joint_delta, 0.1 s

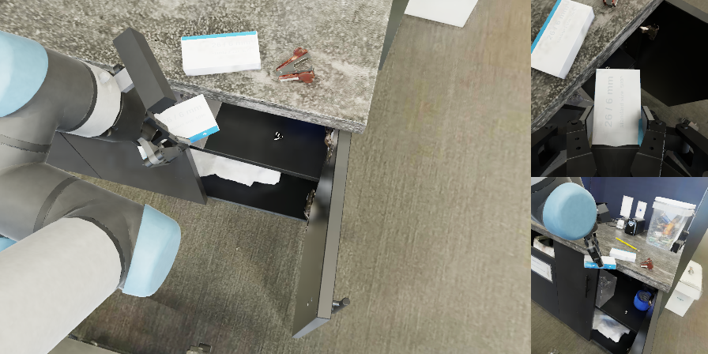R joints -189 -59 113 -165 -104 37, 637 -26 416, 32 -30 -90, -75 -66 -4, 51. Camera 379 -224 1075, 31 8 -95, 25 -97 0

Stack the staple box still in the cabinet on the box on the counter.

R516492391641458612484
